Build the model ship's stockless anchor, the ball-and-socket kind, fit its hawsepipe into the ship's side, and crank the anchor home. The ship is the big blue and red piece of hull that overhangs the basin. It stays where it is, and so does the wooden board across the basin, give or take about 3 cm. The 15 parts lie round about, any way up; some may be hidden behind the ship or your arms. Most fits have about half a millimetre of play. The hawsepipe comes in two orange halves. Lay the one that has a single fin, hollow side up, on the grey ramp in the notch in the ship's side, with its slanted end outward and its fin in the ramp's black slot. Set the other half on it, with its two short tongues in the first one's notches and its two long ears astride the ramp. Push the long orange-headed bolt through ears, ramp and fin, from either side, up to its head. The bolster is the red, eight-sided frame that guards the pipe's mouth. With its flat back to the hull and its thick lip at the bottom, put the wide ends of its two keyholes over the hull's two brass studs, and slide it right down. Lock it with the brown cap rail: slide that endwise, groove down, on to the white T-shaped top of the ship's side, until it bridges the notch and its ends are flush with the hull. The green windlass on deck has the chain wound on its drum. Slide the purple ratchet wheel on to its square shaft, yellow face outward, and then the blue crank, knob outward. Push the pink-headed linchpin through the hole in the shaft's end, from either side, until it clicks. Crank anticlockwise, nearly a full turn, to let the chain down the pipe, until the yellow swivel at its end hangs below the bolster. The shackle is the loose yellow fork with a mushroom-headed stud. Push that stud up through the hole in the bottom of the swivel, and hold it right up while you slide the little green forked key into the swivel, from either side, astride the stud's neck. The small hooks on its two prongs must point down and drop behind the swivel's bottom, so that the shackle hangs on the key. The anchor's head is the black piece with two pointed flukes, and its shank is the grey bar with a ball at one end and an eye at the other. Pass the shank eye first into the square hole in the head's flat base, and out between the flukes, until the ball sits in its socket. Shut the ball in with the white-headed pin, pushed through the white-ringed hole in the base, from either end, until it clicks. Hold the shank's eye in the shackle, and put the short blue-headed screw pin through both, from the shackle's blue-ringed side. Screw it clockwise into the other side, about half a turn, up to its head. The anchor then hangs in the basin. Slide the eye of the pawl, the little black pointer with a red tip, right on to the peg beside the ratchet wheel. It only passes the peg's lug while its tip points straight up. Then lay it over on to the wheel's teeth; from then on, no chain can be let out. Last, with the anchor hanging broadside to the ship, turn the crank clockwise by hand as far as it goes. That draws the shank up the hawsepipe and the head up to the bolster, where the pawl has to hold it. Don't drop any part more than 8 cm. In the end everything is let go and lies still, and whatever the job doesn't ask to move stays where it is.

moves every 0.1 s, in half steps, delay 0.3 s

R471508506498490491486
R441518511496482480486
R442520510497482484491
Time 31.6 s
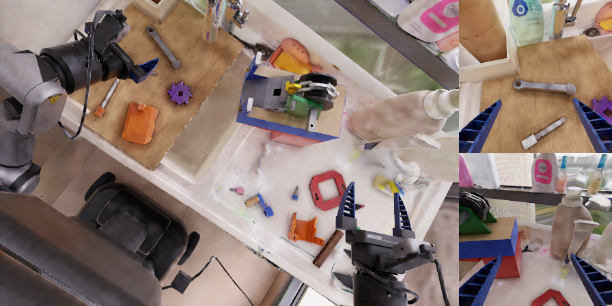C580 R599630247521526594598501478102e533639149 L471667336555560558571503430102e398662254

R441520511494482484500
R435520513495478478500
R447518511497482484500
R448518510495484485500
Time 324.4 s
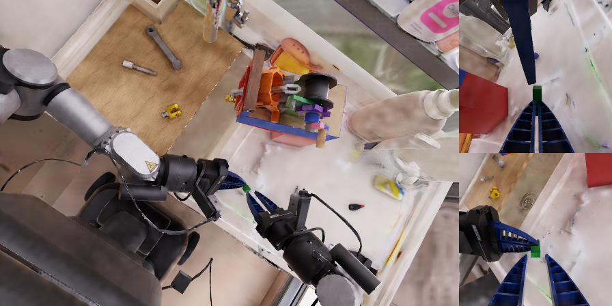C580 R541674241457565562586551506026e546613140 L539679248591539486463565434004e424636296

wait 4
R497506505
R494510508498500501500
R493510511
R498506507
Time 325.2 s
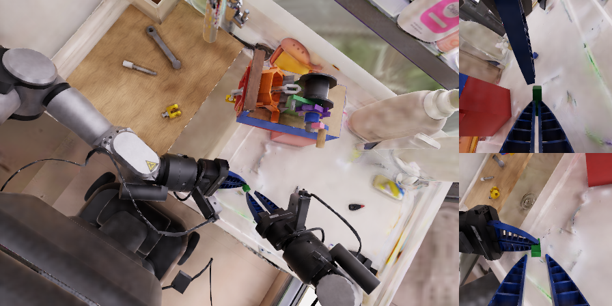C580 R541674241456565562585552506026e546613140 L539679249591539487461569439004e424636296

R497506505497500500500
R497508508
R495508510
R494508508498500501500
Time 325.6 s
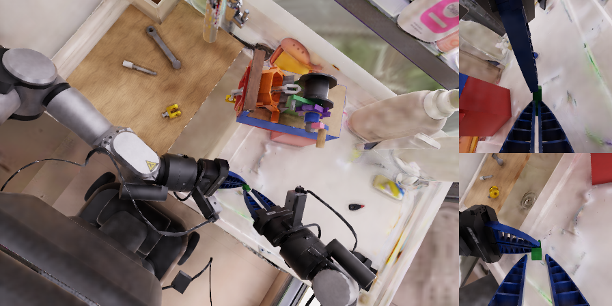C580 R540676242456565561585553505026e547614141 L539679249591539487461569439004e424636296

R497504505498500501474
R501500502500500500474
R501500502500500500486
R501500502500500500486
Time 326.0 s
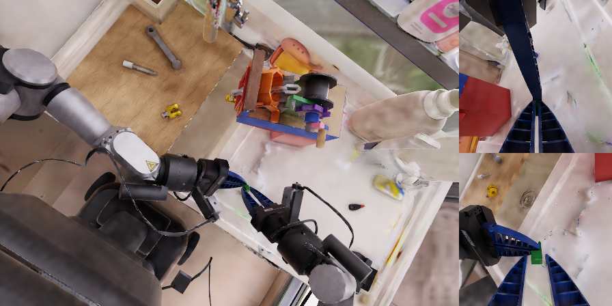C580 R539677244455566560585553505021e548615143 L539679249591539487461569439004e424636296

R501500502500500500486
hold
hold
hold
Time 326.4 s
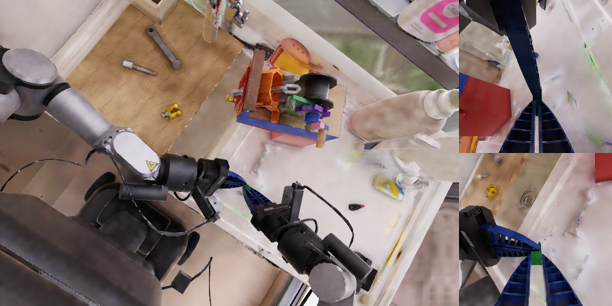C580 R539677244455566560585553505015e548615143 L539679249591539487461569439004e424636296

hold
L500500500500500500514
L500500500500500500512
L500500500500500500508
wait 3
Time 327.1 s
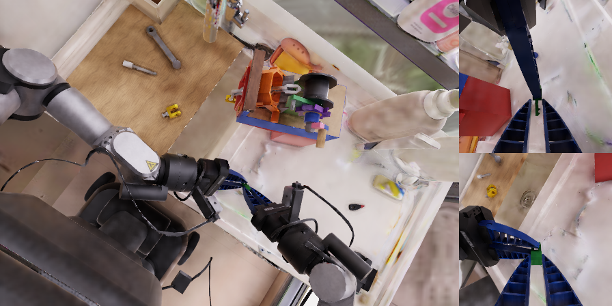C580 R539678244455566560585553505015e548615143 L539679249591539487461569439015e424636296

L488494502
L479490503
L477492507
L480496507
L484498506
L487498506
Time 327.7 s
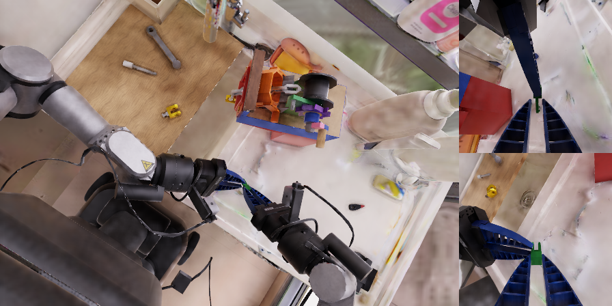C580 R539677244455566560585553505015e548615143 L537678248591539486461569439015e422636297

L487498506
L487498506
L487498506
L491500505
